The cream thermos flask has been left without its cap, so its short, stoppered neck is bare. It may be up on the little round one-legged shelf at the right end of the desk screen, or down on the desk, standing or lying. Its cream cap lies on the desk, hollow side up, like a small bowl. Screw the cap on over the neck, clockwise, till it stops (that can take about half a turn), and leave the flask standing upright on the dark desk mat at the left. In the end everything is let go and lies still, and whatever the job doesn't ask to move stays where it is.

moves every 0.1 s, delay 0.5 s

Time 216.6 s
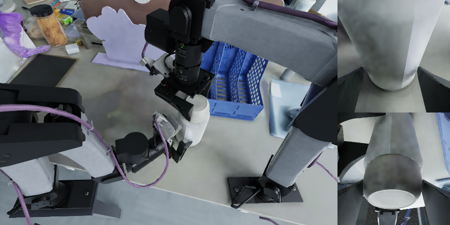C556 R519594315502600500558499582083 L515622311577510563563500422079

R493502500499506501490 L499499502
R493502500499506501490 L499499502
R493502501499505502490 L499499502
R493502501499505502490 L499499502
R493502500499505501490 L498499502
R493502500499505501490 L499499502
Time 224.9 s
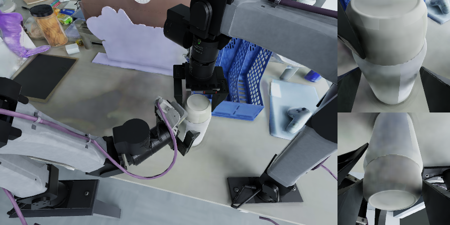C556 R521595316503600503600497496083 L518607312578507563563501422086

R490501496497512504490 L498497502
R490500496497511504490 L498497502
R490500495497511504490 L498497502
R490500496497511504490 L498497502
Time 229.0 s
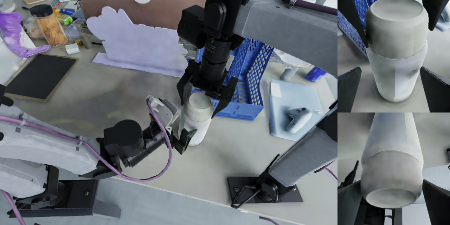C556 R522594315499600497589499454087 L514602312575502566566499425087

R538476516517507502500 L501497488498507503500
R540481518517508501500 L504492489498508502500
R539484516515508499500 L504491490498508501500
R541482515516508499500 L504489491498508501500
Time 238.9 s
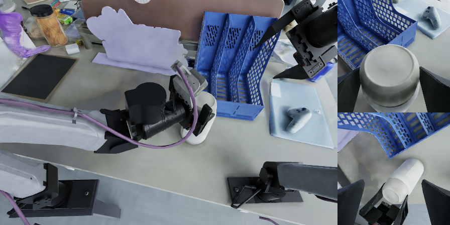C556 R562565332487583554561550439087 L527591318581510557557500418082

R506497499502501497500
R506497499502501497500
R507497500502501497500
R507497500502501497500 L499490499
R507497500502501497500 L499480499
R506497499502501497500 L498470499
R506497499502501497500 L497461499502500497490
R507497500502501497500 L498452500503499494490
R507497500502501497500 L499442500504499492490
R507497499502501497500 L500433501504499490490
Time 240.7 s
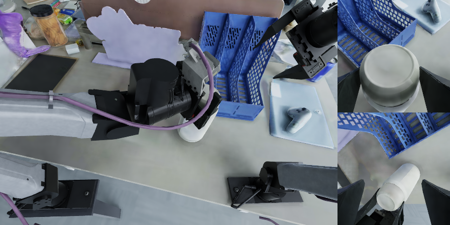C556 R562565332487583554561550439087 L527583318580521556557503418082

R507496500502501497500 L498457501505499489490
R506497500502501497500 L498457501504499488490
R506496500502501497500 L498457500504499488490
R507497500502501497500 L498457501504498488490
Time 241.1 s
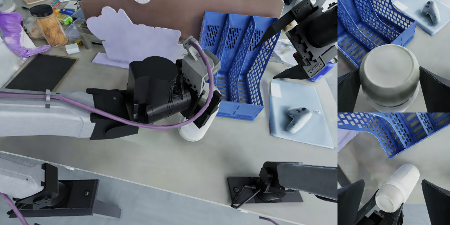C556 R562565332487583554561550439087 L527582318580521556556503417082

R507496500502501497500 L498457501504498488490
R507497500502501497500 L497457501504498488490
R506497500502501497500 L500500500500500500490
R506497499502501497500
R507497499502501497500 L500497500
R507496500502501497500 L501489501502499496490
R506497500502501497500 L500485501502499495490
R506496500502501497500 L500485502502499495490
R507496500502501497500 L500489501502499496490
R507496500502501497500 L500496501501500499490
R507497500502501497500 L499500500500500500490
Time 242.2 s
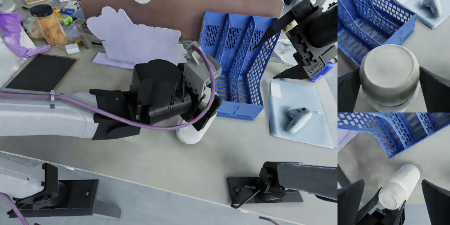C556 R562565332487583554561550439087 L527586317580526554555504417082

R506497500502501497500 L500498501
R506497500502501497500 L500492502501499497490
R507497500502501497500 L500487502502499496490
R507496500502501497500 L500486503502498495490
R506496500502501497500 L500486503502498495490
R506497500502501497500 L500486503502498496490
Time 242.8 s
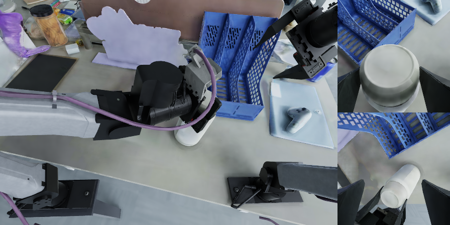C556 R562565332487583554561550439087 L527589316580529553554504416082

R507496500502501497500 L500486503502498496490
R507496500502502497500 L500486503502498495490
R507497500502501497500 L500485503502498495490
R507496500502501497500 L500485503502498495490
R507497500502501497500 L500485503502498495490
R506496500502501497500 L500485503502498495490
R506497500502501497500 L500485503502498495490
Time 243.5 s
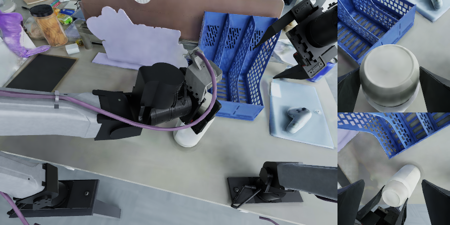C556 R562565332487583554561550439087 L527590316580530553554504416082

R507497500502501497500 L500485503502498495490
R507496500502501497500 L500486502502499495490
R506496500502501497500 L500488502502499496490
R506496500502501497500 L499490501501499497490
R507496500502501497500 L499491501
R507497500502502497500 L498491501
R507496500502501497500 L498491501
R507496500502501497500 L499491501
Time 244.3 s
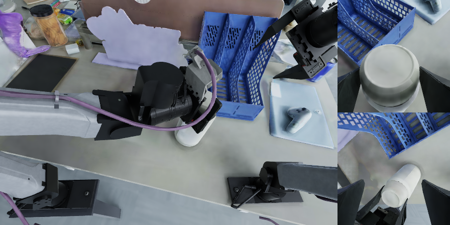C556 R562565332487583554561550439087 L527589316580528553554504416082

R507496500502501497500 L499491501
R506496500502501497500 L498491501
R506496500502501497500 L499491501
R506496500502501497500 L499491501
R506496500502501498500 L499491501
R505496500502501498500 L498491501
R505496500502501498500 L498491501
R505496500502501498500 L499491501
R505496500502501498500 L498491501
R505496499502501497500 L498482501502499495490
R505496500502501498500 L498472502503498492490
R505496500502501498500 L497463502504498490490
R505496499502501498500 L496455502505497488490
R505496500502501497500 L496449502505497486490
R505496500502501497500 L497447503506497485490
R505496500502501498500 L497457502504498488490
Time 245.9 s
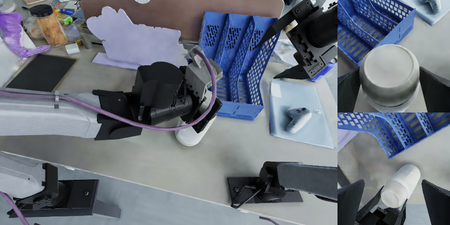C556 R563565332487583554562550439087 L528588317580528553554504416082

R505496500502501498500 L498466501503498491490
R505496499502501498500 L498472501502498493490
R505496500502501498500 L498473501502498493490
R505496500502501498500 L499473501502499493490
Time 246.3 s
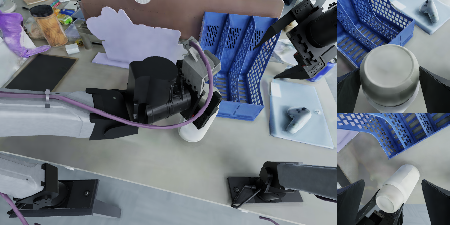C556 R563565332487583554562550439087 L527582317581521555555503417082

R505496500502501498500 L499474500502499493490
R505496500502501497500 L499473500502499493490
R505497500502501497500 L499474500502499493490
R505496499502501498500 L499474500502499493490
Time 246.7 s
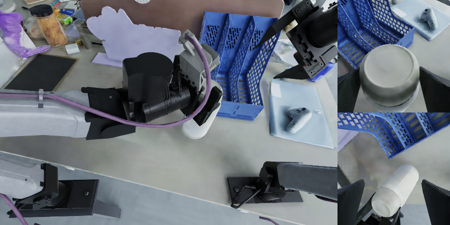C556 R563565332487583554562550439087 L527578317581517556556502417082

R505496499502501498500 L499474500502499493490
R504496500502501498500 L499474500502499494490
R504496499502501498500 L499474500502499494490
R504496499502501498500 L499475500502499494490
R504496499502501498500 L499478500502499495490
R504496499502501498500 L499481500502499495490
R504496499502501498500 L499481500501500495490
R504496500 L499481501501500495490
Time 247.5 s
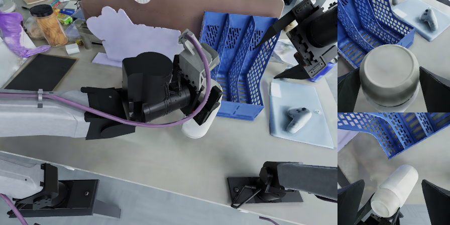C556 R563565332487583554562550439087 L527578318581516556557502418082

R504497500 L500481500501500495490
R503498501 L500481499501500495490
R503498501 L500481499501500495490
R502498501 L500481499501500495490
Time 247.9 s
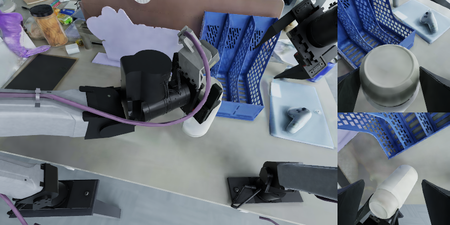C556 R563565332487583554562550439087 L527577318581515557557502418082

R502498501 L500481499501500495490
R502498501 L500481499501500495490
R502498501 L500483499501500496490
R502498501 L500488499501500497490
R502498500 L500495500
R501498500
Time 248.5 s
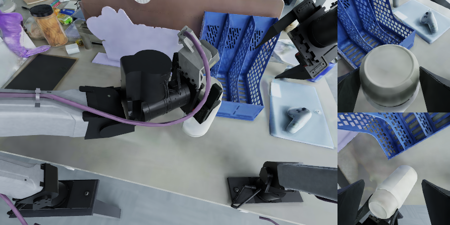C556 R563565332488583555562550439087 L527576318581515557557502418082

R501498500
R501498501 L500502500
hold
hold
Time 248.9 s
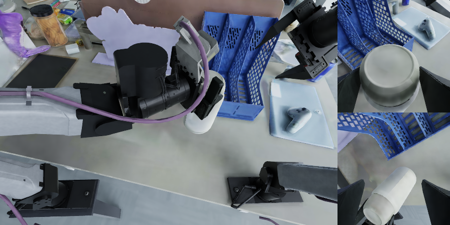C556 R564565332488583555562549439087 L527571318582511557557501418082

hold
L500502500
hold
L500502500
L500502500
L500503501
L486503508500496501490
L473504514500493501490
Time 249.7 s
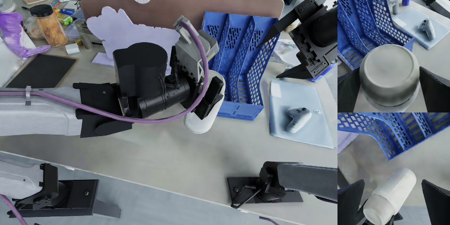C556 R564564332489582556562550439087 L527571318582511557557501418082

L461505519500490501490
L454512523499488502490
L454520523498488504490
L456525522497489505490
L456526521497489506490
L457525520496490506490
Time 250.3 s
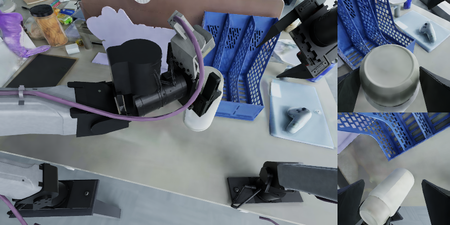C556 R564564332489582556562550439087 L523568319580508559559500419082

L457524520496490505490
L458524519497490505490
L458525519497490505490
L460526518496491505490
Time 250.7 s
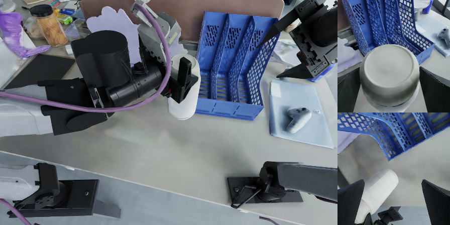C556 R564564332489582556562550439087 L509567327572506569569499428082

L460527518495491505490
L461527517495492505490
L462527516495493505490
L463527515495493505490
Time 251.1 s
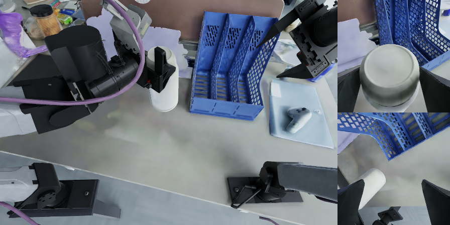C556 R564564332489582556562550439087 L497567334563505577577499437082

L463527514495494505490
L464527514495494505490
L463528514495494504490
L463528514494494504490
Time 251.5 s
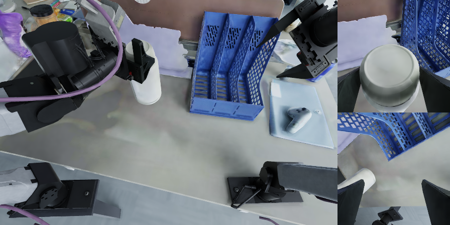C556 R564564332489582556562550439087 L482567341552505585585499448082

L464529514494494504490
L465527514495494504490
L464527513495494504490
L464526513495494504490
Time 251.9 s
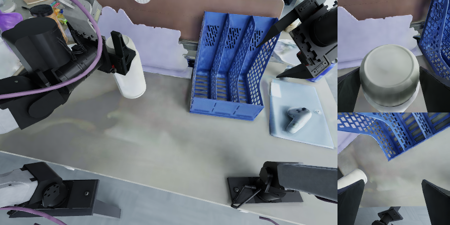C556 R564564332489582556562550439087 L466568348540505592592499460082

L464525514496494503490
L464527514495494503490
L464531515494494503490
L464535516492494503490
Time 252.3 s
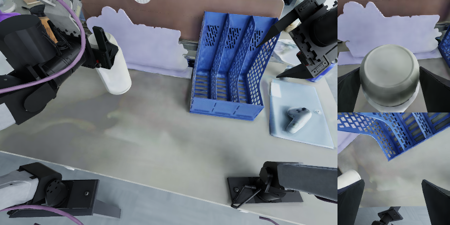C556 R564564332489582556562550439087 L452569354529506596596498471082

L464536516492494503490
L464535515492494503490
L464533515493494503490
L463532515493493502490
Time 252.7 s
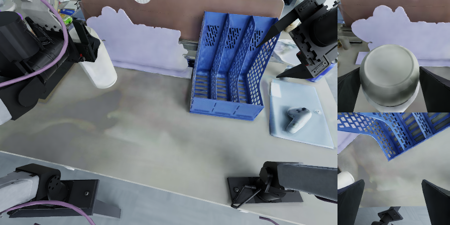C556 R564564332489582556562550439087 L438568359517502599599498483082

L463530515494493502490
L462528515494493501490
L461525515495493501490
L460523515495493501490
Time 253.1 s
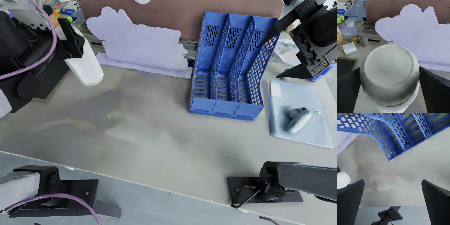C556 R564564332489582556562550439087 L424570364505503600600499495082

L460518516497493501490
L460514517498492501490
L460512517498492501490
L459513516498492501490
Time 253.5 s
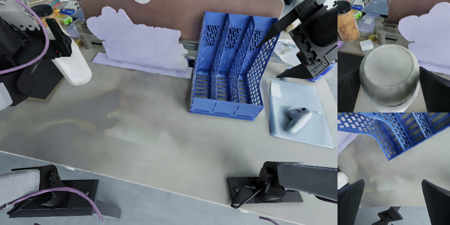C556 R564564332489582556562550439087 L410575368494504600600499506082

L456514515498491501490
L455515515497491501490
L455515515497490500490
L454515515498490500490
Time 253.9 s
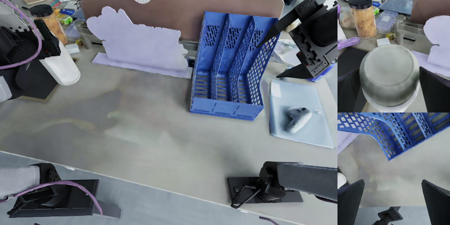C556 R564564332489582556562550439087 L398578371484505599599499516082

L457515514498490500490
L467515510497492500490
L472515508497493500490
L474513508498494500490
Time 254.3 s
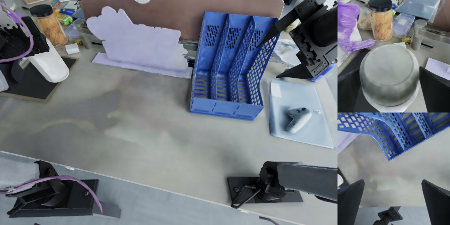C556 R564564332489582556562550439087 L383579376473504596596499527082

L475512508498495500490
L477513507498495500490
L480514506497495500490
L483514505497496499490
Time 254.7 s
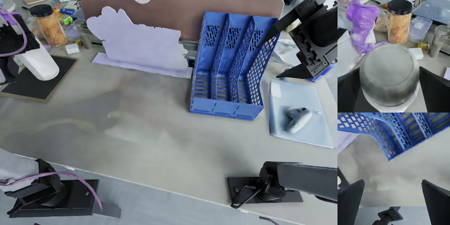C556 R564564332489582556562550439087 L372580380463503593593499537082

L484514504497497499490
L484514504497497499490
L484515505497497499490
L485515505497497499490
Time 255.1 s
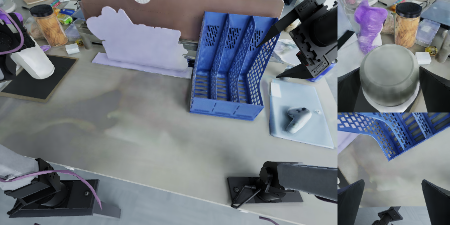C556 R564564332489582556562550439087 L366581381459502591591499541082

L488515504497497499490
L490513502497498499490
L492513502
L493512502
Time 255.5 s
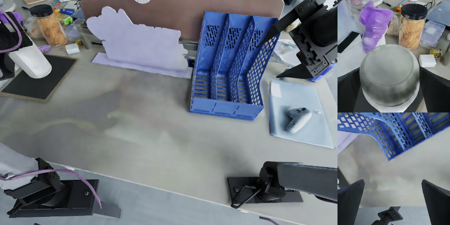C556 R564564332489582556562550439087 L363581382457502590590499543082

L493513502
L493513502
L493513502
L493513502
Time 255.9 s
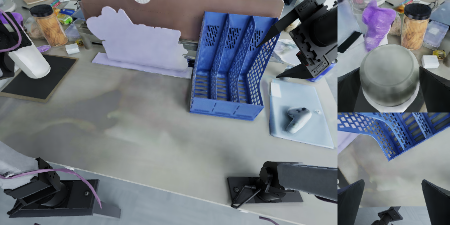C556 R564564332489582556562550439087 L361581383455502589589499545082

L493513502
L494512502
L497508501
L499503501
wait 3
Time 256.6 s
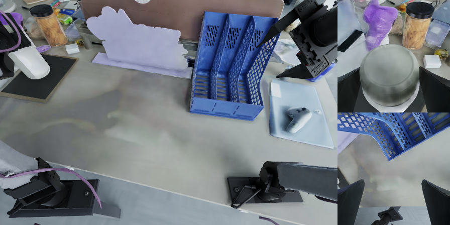C556 R564564332489582556562550439087 L360582383455503589589499545082

hold
L500504500
L500507501498500500490
L500510501
L500512501497500499490
L500512500497500499490
L500511500497500499490
L501512500497500499490
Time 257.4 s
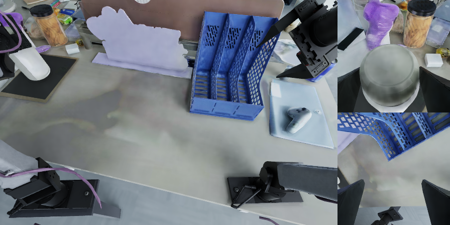C556 R564564332489582556562550439087 L359584383454504589589499546082

L501514500496500499490
L501515500496500498490
L501515500496500498490
L501515500496500498490
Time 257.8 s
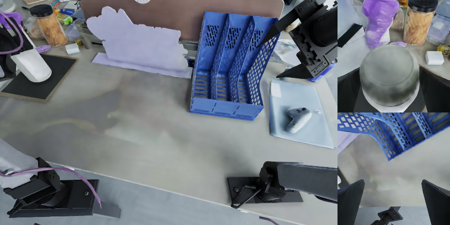C556 R564564332489582556562550439087 L359587384454506589589499546082

L501515500496500498490
L501512500496500499490
L501512499496500499490
L501512499497500499490
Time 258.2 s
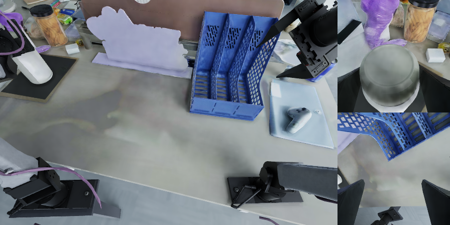C556 R564564332489582556562550439087 L359589384454509589589499546082

L501512499497500499490
L501512499497500499490
L501512499497500499490
L501512499497500499490
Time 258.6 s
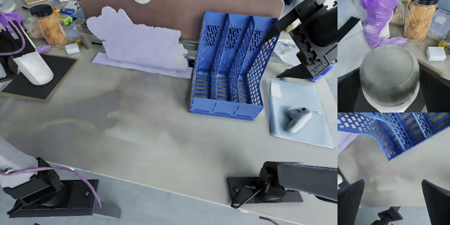C556 R564564332489582556562550439087 L359590384454510588589499546082

L501512499497500499490
L502511499497500499490
L501511499497500499490
L501511499497500499490
L501511498497500499490
L501511498497500499490
L501511498497500499514
L501511498497500499506
L501511498497500499506
L502512498497500499500
L502512498497500499500
L502512498497500499500
L502512498497500498500
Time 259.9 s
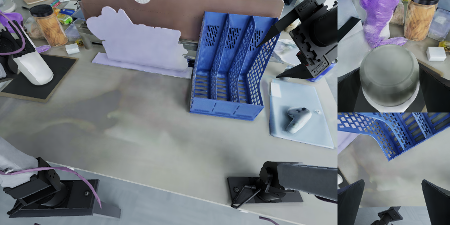C556 R564564332489582556562550439087 L359590384454510588589499546082

L502512498497501498500
L503512498497501498500
L502512498497501498500
L502512498497500498500
L502512498497500498500
L502512498497500498500
L502512498497500498500
L502512498497500498500
L502512498497501498500
L503512498497501498500
L502512498497501498500
L502512498497500498500
L506508489497500498500
L511504481497500498500
L516498471497500498500
L519491465
L523479459
L525476454
L527471450
